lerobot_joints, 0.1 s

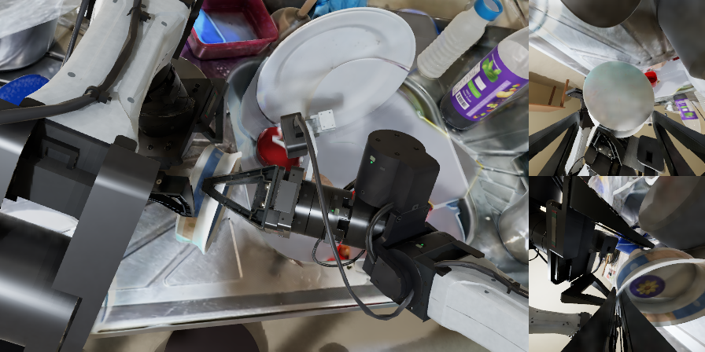R joints 14 66 26 11 -45 43, 272 -41 154, 44 83 -34, 24 -47 -85, 6. L joints -25 114 99 -75 40 -84, 296 -27 146, -28 -58 -76, 87 -49 5, 98. Camera 2 203 695, 42 -45 -79, -21 -89 40
{"right_j1.pos": 13.8, "right_j2.pos": 66.3, "right_j3.pos": 26.4, "right_j4.pos": 11.1, "right_j5.pos": -44.8, "right_j6.pos": 43.0, "right_grip.pos": 6, "left_j1.pos": -24.9, "left_j2.pos": 113.9, "left_j3.pos": 98.6, "left_j4.pos": -75.3, "left_j5.pos": 40.2, "left_j6.pos": -84.4, "left_grip.pos": 100}

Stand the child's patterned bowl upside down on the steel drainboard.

{"right_j1.pos": 13.8, "right_j2.pos": 66.3, "right_j3.pos": 26.4, "right_j4.pos": 10.9, "right_j5.pos": -44.8, "right_j6.pos": 43.0, "right_grip.pos": 0, "left_j1.pos": -25.0, "left_j2.pos": 114.1, "left_j3.pos": 98.2, "left_j4.pos": -74.7, "left_j5.pos": 40.5, "left_j6.pos": -84.7, "left_grip.pos": 100}
